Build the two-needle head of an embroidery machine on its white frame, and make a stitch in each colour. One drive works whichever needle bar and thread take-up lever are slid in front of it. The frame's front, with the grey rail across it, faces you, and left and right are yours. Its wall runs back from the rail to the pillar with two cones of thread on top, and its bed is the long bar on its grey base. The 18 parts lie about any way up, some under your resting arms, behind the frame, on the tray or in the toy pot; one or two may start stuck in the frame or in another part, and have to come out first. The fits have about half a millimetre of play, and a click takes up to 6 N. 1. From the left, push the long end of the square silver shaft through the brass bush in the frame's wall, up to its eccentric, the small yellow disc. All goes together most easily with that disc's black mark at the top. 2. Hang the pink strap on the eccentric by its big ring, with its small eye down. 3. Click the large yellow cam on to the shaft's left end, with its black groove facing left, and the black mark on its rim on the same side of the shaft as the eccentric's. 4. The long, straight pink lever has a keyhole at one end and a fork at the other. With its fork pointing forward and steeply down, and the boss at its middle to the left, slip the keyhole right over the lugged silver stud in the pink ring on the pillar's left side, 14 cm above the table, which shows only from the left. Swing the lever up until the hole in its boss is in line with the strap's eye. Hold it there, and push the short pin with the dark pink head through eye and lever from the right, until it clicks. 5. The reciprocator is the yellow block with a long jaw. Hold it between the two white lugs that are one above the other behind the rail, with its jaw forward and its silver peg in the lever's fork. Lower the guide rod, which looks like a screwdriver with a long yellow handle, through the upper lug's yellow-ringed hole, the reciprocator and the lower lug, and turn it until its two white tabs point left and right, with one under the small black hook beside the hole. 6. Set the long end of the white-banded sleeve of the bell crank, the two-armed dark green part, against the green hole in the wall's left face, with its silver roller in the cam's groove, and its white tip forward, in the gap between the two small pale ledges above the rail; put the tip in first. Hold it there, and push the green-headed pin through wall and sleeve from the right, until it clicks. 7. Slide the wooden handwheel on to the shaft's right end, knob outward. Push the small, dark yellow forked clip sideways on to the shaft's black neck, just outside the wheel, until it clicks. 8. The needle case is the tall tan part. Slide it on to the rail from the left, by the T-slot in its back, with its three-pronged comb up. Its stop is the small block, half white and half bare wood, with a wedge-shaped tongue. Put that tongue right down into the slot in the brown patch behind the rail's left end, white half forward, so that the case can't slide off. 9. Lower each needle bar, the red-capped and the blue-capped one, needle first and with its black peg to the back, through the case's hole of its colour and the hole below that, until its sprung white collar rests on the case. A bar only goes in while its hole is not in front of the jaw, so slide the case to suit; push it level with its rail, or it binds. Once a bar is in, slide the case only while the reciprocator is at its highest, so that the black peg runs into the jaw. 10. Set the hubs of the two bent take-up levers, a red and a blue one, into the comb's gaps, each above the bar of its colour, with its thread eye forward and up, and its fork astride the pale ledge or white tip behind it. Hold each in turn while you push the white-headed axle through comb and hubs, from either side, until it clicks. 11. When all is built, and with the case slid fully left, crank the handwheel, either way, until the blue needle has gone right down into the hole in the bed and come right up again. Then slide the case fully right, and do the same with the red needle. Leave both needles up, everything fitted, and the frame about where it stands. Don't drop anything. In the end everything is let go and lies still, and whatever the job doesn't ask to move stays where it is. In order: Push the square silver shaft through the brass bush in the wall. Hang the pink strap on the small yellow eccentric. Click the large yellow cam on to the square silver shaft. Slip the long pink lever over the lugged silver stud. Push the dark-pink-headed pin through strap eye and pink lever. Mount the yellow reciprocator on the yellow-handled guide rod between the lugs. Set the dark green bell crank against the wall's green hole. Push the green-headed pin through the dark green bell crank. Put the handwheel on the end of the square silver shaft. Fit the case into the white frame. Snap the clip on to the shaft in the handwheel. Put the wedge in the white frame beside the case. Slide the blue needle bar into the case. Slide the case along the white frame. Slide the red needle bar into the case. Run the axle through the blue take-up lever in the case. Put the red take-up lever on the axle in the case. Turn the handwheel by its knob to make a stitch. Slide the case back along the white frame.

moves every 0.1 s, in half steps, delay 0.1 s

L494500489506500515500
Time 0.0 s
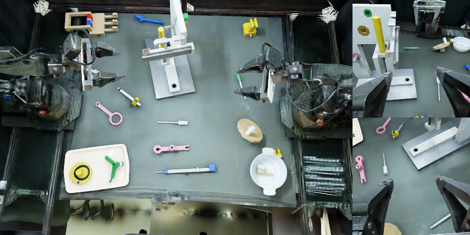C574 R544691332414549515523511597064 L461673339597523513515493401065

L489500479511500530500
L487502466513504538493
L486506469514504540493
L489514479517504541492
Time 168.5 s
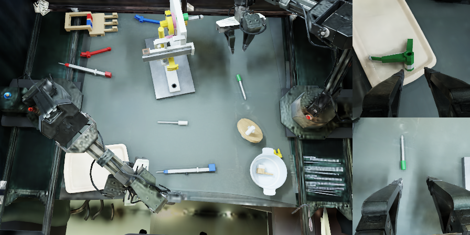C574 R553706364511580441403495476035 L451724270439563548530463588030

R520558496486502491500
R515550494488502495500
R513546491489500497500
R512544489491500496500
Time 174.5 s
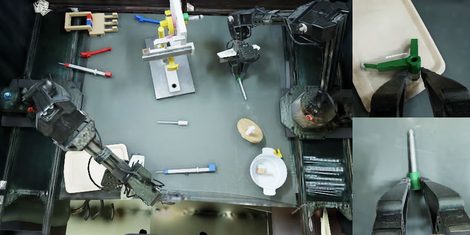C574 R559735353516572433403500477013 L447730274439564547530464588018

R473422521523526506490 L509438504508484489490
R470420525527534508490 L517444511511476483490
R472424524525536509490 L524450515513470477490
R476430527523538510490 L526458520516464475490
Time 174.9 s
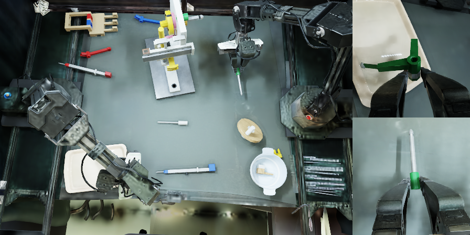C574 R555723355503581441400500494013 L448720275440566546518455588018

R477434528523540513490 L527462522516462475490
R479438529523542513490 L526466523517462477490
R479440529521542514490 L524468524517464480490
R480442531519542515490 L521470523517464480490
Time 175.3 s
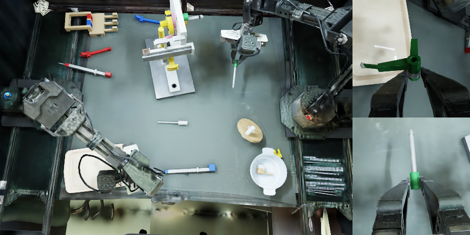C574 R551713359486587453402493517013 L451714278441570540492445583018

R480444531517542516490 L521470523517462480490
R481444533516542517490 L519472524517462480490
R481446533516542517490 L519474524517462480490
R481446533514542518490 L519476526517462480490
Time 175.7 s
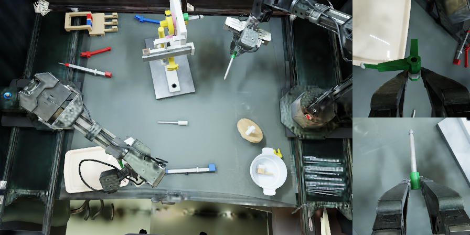C574 R548704363469589467409483538013 L454709281442573535467439572018

R480446531514542518490 L517476527517462482490
R480444535512542519490 L516478526517460482490
R480444535510542519490 L515478528517460482490
R480442535509542522490 L515478528516460483490
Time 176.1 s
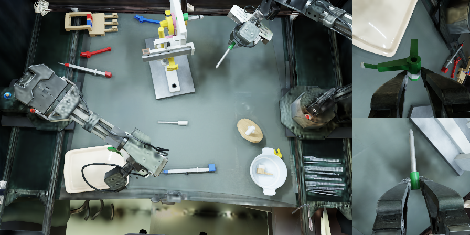C574 R544696367455587481423472557013 L456705285443576531445437555018

R480440535509542522490 L514480527517460484490
R480440535508542523490 L514482527517460484490
R479438534508542523490 L513482525517460484490
R477436533507542526490 L514482527517460484490
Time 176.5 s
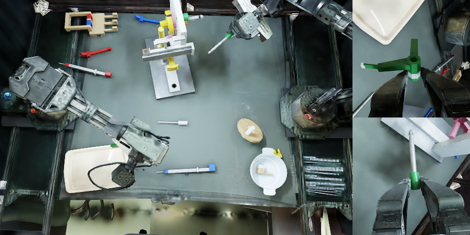C574 R541687372442582497442461572013 L457701289445579526429439534018

R473432530505540527490 L513484525517460484490
R467428524504536529490 L514482527517460484490
R463426520502536530490 L512482527517458484490
R458420515502532533490 L511484526515458485490
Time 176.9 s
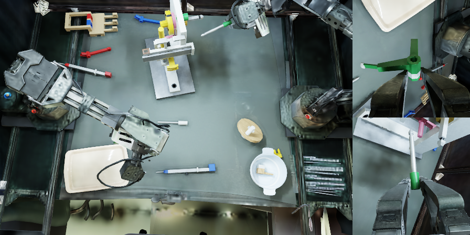C574 R537678376432572513466453582013 L459697293447582522418444510018

R454418511500530534490 L511486526515458485490
R466440509501518524490 L511484526515458485490
R480458509503508514490 L511486526516458487490
R491470509502504508490 L511486526516458487490
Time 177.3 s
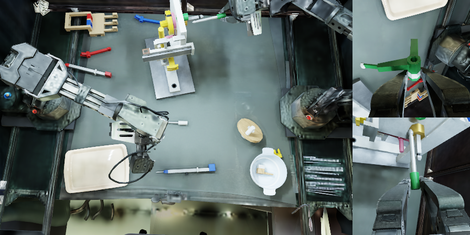C574 R532671376426565520481451585013 L460694296449584518414451487018

R493472508502504508490 L511486526516458487490
R493474508504504507490 L511486526516458487490
R493474508504504507490 L511486526514458488490
R495480507503502505490 L511488526514458488490
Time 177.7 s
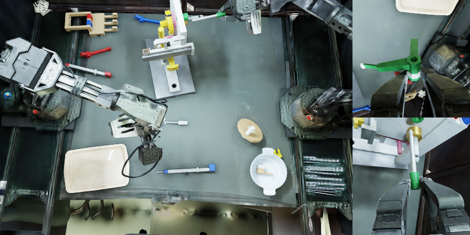C574 R532669377425563522483450585013 L461691300452587514417461459018

R497488504 L511490526514456488490
R497494504 L511490526514456488490
L510488524514456488490
L509488525515456490490
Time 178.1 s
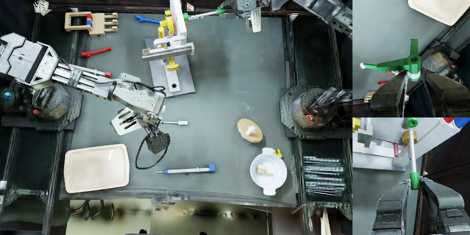C574 R531667377424562522484450585013 L461688304456589510428472437018

L510488524515456490490
L510490524512456489490
L511490526512454489490
L511490526513454491490
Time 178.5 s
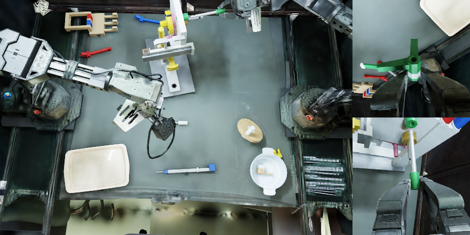C574 R531667377424561522484450585013 L462685308459591507445482418018

L510492524513454491490
L510490524513456491490
L509492525513456491490
L509492525511456492490
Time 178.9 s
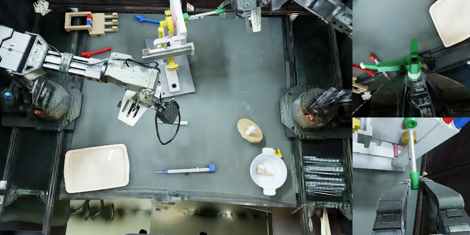C574 R531667377424561522484449585013 L462682311463593505467491406018

L510492524511454492490
L511492526511454492490
L512492523511454492490
L510492524511454492490
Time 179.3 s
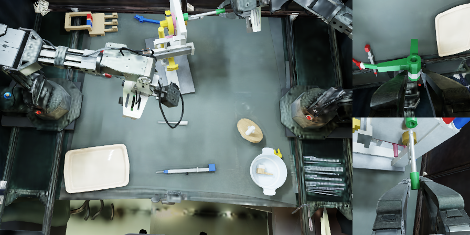C574 R531667377424561522484449585013 L463680314467594502492499400018

L510494524511454492490
L511494526510454493490
L511494526510452493490
L511494526510452493490
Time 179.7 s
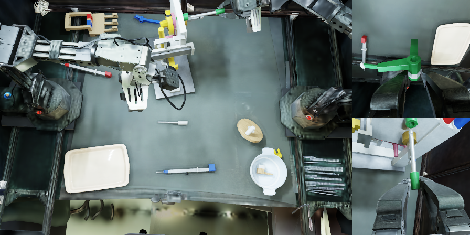C574 R531667377424562522484450585013 L463677318471596499518505402018

L511494526511454494490
L511496526511454494490
L511494526511452494490
L514494527510452493490
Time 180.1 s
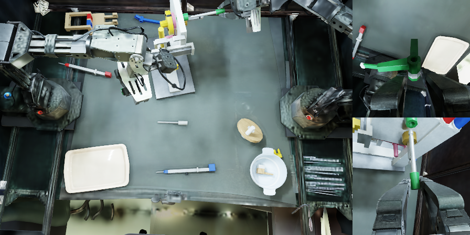C574 R531667377424562522484450585013 L463675321475597498544509411018

L512496527508454494490
L515494528508452494490
L514496527508452494490
L513496525508452494490
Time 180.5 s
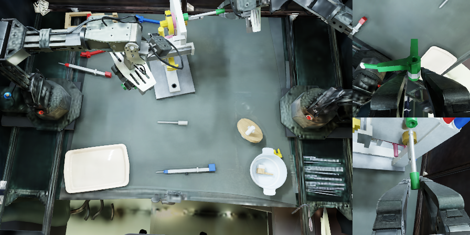C574 R531667377424562522484450585013 L464673324480598496567511426018

L514494527508452494490
L515496528507452496490
L515496528507454496490
L515494528506454494490
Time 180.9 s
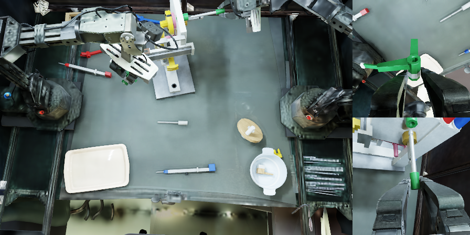C574 R531667377424562522484450585013 L464671327483599495582511444018

L516492530505452493490
L518492529505454493490
L517494527506458494490
L517496523504466495490
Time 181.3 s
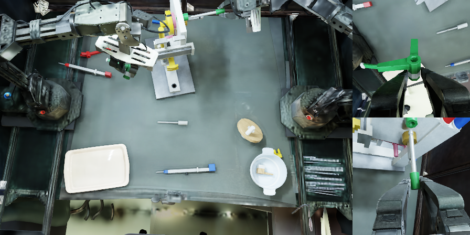C574 R531667377424562522484450585013 L465669330488599495595510470018

L517496523504468495490
L518496525504466495490
L518496525504466495490
L515498519503478496490
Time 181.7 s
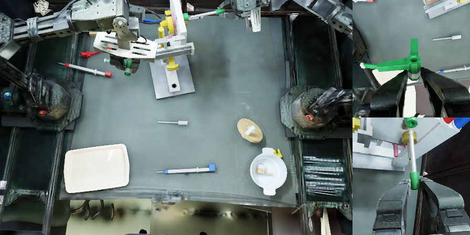C574 R531667378424562522484450585013 L465668332491599495599508487018

L515500515501488497490
L513502511501492497490
L513502511502494499490
L513502511502494499490
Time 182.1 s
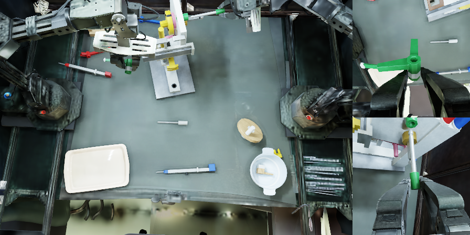C574 R531667378424562522484450585013 L465668333492600494599507490018

L513504511502494499490
L512506510
L507504505
L504504503
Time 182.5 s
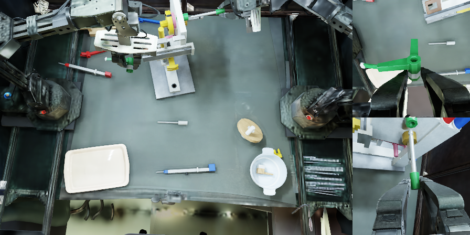C574 R531667378424562522484450585013 L467668334493600495599507492018

hold
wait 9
L504496507501484497490
L506492515503468496490
L507488521502460495490
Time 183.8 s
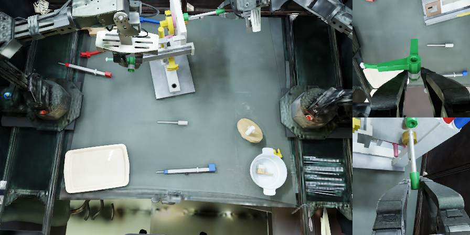C574 R531667378424562522484450585013 L467668335494600495600507502018

L507484521501460493490
L507482521501458493490
L507480521502458492490
L507480521502458490490
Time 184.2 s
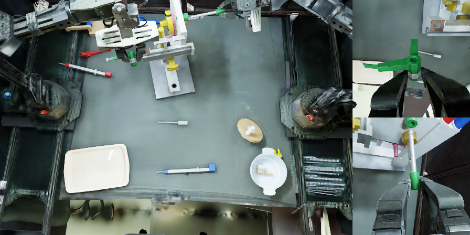C574 R531667378424562522484450585013 L469667339497600495597504526018

L507482521502460490490
L508480523500460491490
L507482521500458491490
L509482522500458491490
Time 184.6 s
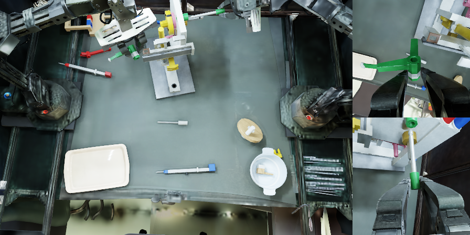C574 R531667378424562522484450585013 L470665343502600496586500551018

L509480522500460491490
L510480524500460491490
L510482524500458491490
L511482526500458491490
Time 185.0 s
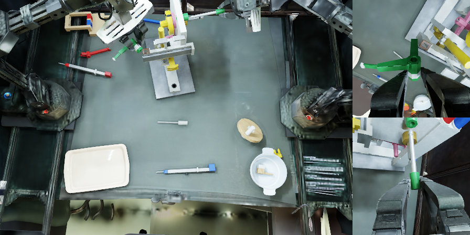C574 R531667378424562522484450585013 L472663347507600497569497572018

L512482527497458490490
L514484527497460490490
L515486528497460490490
L519486526497460490490
